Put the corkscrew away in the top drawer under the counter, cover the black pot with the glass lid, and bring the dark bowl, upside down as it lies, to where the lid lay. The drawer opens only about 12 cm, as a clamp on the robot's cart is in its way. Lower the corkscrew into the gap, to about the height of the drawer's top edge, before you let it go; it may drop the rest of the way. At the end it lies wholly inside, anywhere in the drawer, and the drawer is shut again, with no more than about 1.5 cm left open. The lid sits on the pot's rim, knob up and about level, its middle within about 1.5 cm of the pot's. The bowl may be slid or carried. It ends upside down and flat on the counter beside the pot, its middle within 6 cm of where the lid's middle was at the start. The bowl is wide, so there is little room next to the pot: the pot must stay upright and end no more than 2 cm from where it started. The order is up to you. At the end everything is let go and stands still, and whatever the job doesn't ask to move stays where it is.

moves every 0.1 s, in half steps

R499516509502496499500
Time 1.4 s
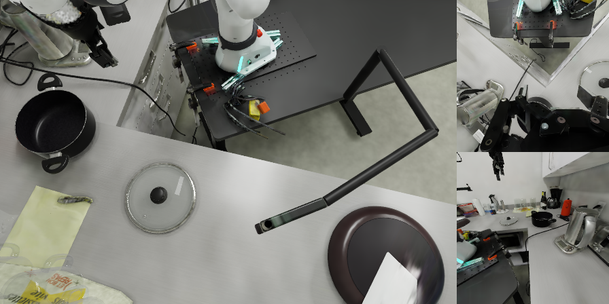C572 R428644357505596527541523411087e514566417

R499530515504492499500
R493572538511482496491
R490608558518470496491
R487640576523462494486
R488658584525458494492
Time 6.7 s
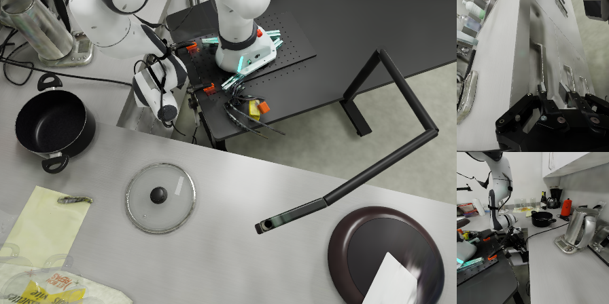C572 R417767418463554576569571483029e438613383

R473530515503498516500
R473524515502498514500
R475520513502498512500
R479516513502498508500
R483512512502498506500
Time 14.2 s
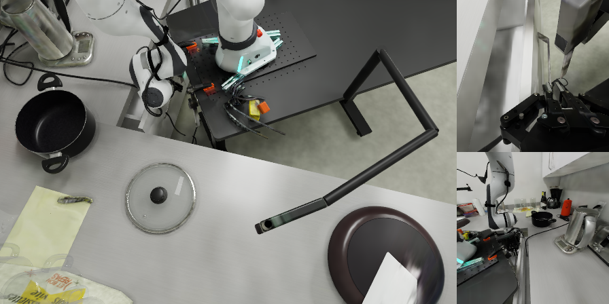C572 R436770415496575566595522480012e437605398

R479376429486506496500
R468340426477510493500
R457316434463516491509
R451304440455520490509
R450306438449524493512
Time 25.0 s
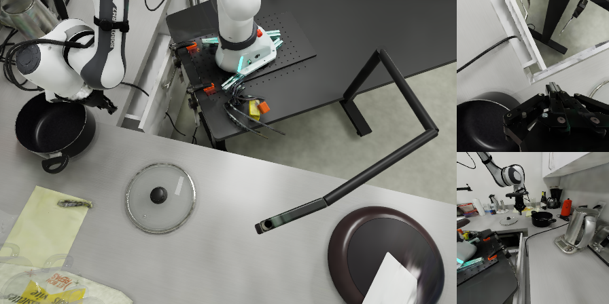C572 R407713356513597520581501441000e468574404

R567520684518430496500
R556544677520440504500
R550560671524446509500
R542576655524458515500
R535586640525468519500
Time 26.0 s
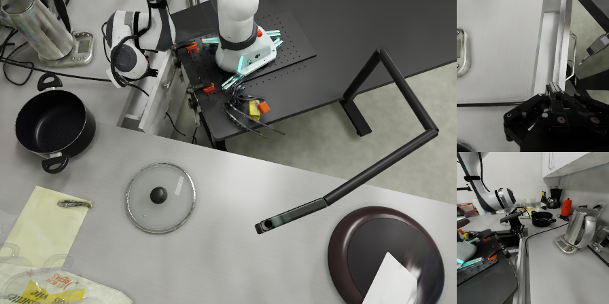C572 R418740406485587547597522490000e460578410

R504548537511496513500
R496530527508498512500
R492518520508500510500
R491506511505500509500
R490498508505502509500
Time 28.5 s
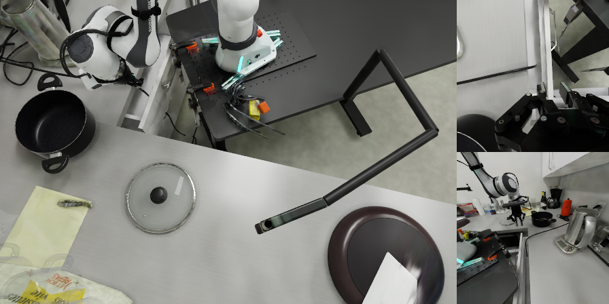C572 R414722380503595530595506469032e473572408

R481402357475546495508
R474432349479554501513
R469454340480562504506
R466472330484568508509
R463484323484572508505
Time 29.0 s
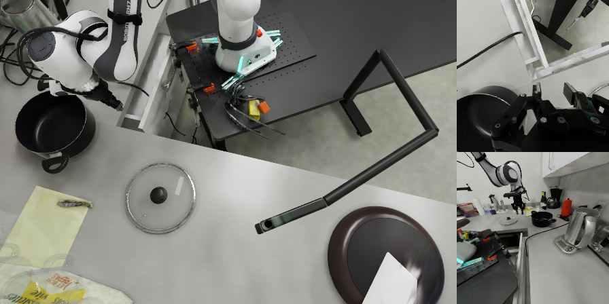C572 R407711355505599514582504443046e475571405

R458494320485574507511
R453500318484574508506
R447508318485572507509
R439516320488570508500
R430528325492566507506
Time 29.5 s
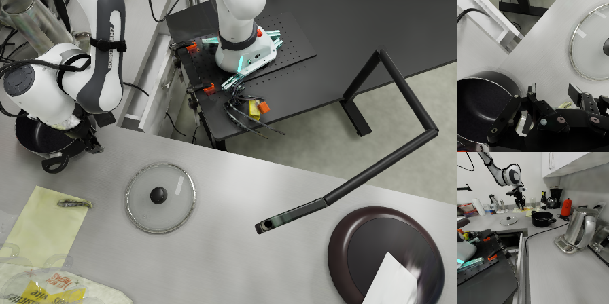C572 R398709319500600501547501412061e462581395

R423538328494564508500
R422546340497558505500
R422552351501552504500
R430548371503546501500
R435542385504540501500
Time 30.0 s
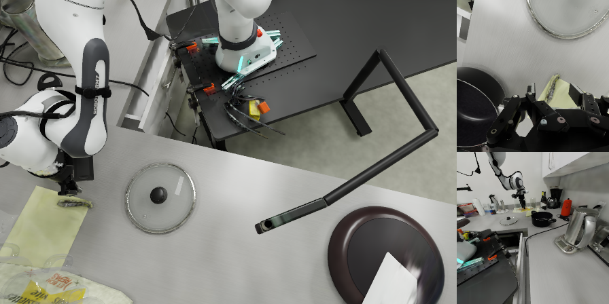C572 R386717292496600497518498402063e451597380

R444532407504534501500
R453524421504528501500
R465514444504522501500
R474508460504518501500
R484502478504514501500
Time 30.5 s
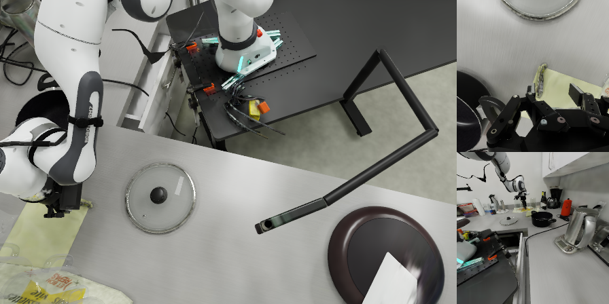C572 R379722279495600498505498400063e448610371

R492496490504510501500
R497494497506508500500
R501492502506506498500
R501492502506506498500
R503492503506506498500
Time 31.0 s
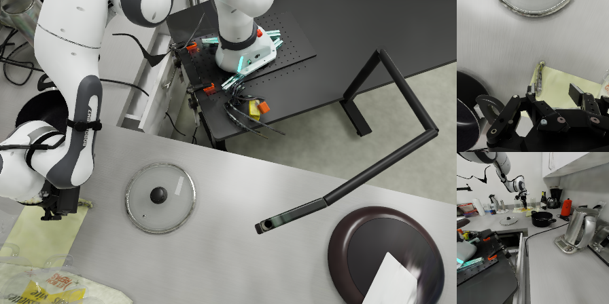C572 R378722278494600498503498400063e447612370

R505494503506504498500
R505494503506504498500
R505494503506504498500
R505494503504504499500
R505494503504504499500
R505494503504504499500
R505494503504504499500
R494516506504504501494
R484536509504504501494
R472562511504504501484
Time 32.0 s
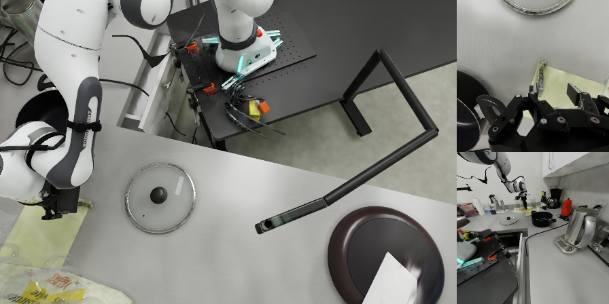C572 R377724279495600499503499400055e447614369

R463580510503504501488
R461578504501504504491
R464578499
R471570495
R478560490
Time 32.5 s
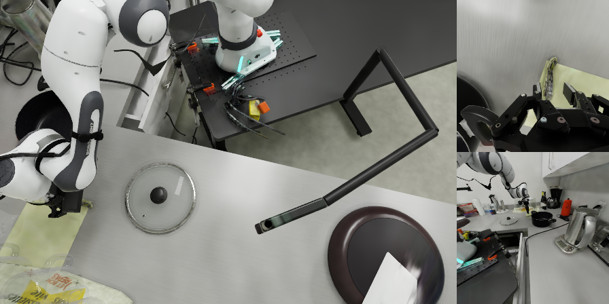C572 R372739282494600501501501400045e444624367

R484540489
R487532487
R490526489
R491524490
R491522492
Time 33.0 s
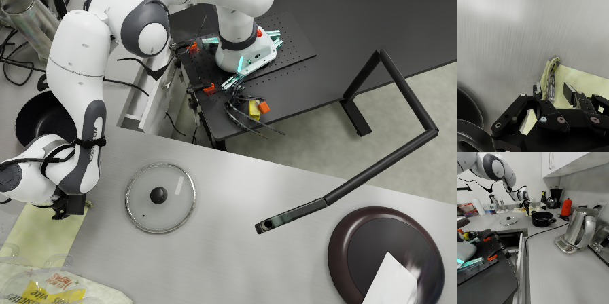C572 R370746281494600501500501400045e443630366

R492522494
R492516494
R492516494
R494516494
R494514494
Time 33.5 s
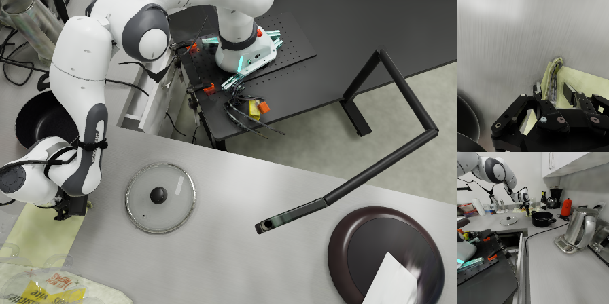C572 R370750281494600501500501400045e443633366

R494510494
R494504494
R494500494
R494498496
R496498495
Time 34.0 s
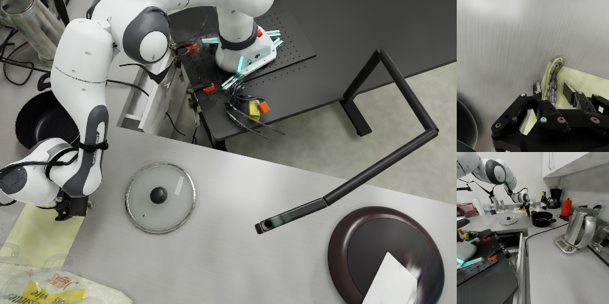C572 R370751281494600500501500400045e443634365

R497498497
R497498497
R497498497
R497498497
R497498497
R497498497
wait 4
R500502500500500500460
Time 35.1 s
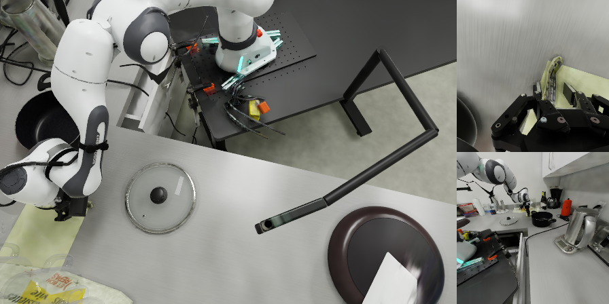C572 R369750281493600500501500400043e443635365

R500502500500500500460
R499502498500500500460
R499500498500500500468
R499500498499500498478
R502500499499500498478
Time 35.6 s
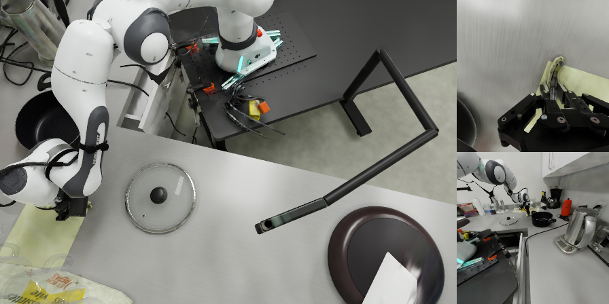C572 R369751281493600500501500400021e443635365

R502500499499500498478
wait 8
R504490501
R504482501
R509454501
R516428503
R540396512501494491490
R567374524502490487490
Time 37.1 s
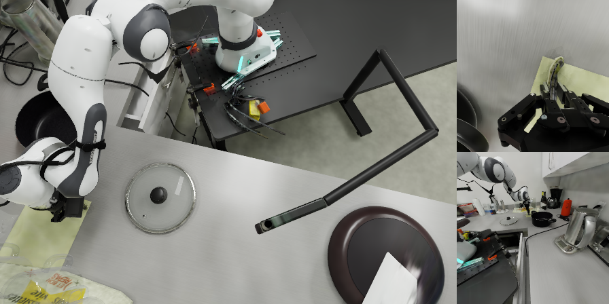C572 R369744278493600499503499400021e443631365

R579382535503488484490
R579396543503488484490
R563430545504492488490
R547460541504496492490
R535480537504498494490
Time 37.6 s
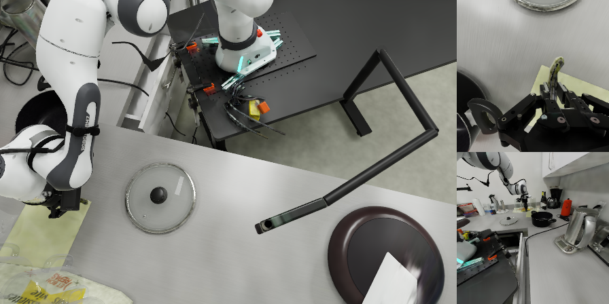C572 R376730280498600499508499400021e445618369

R529490531503500495490
R525490524
R519486521
R518482517
R518482517
R518482515
R518482515
R518482515
R518482515
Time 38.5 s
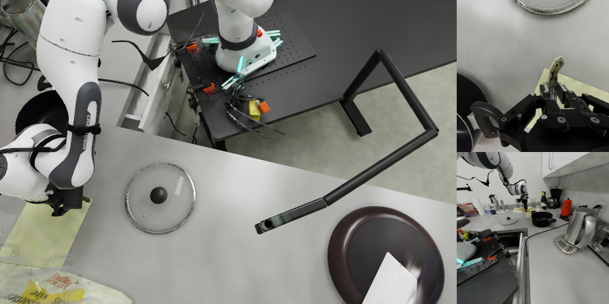C572 R378731282499600500508500400021e445617370

R518482515
R518484515
R518492515
R515502514
R511508509
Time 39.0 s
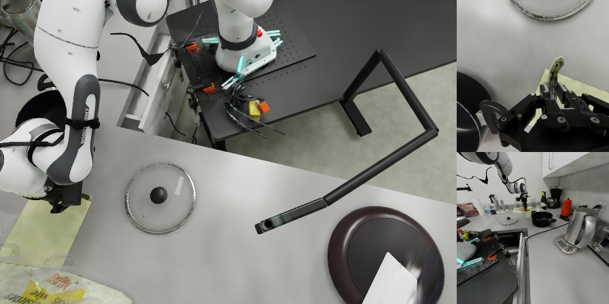C572 R379727283500600500508500400021e446613371

R508512504
R504512501
R501512497
R499508498
R497504497
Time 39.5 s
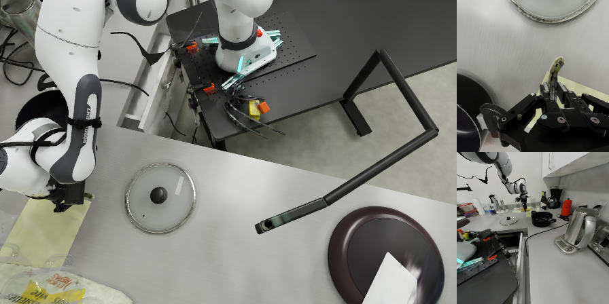C572 R380728284500600500508500400021e446612372

R497504497
R497504497
R497504497
R497502497
R495502497
R495502497
R497502497
R496502495
R496502495
R504492505500496500490
R512480517500494500490
R533452544500486500490
R551424572500478500490
R570404603502468499490
R580394628504462499490
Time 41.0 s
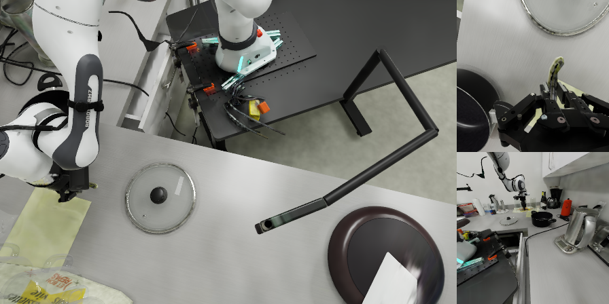C572 R386720292501600499520499402021e449601379

R584408654505454496490
R584426668508448493490
R578456681510442492490
R570476683511438490490
R564486681511436488490
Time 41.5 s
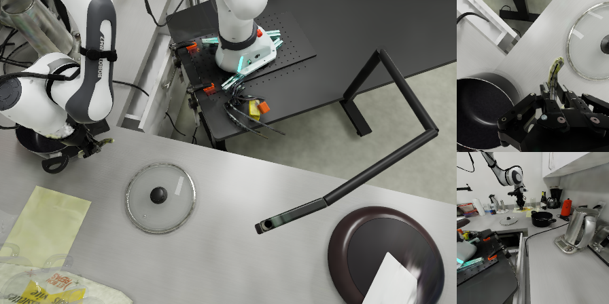C572 R399711322507600507552502415021e460582395

R560490676511434488490
R556488671511434488490
R555486667509434489490
R552490664511436490490
R547496662513438494490
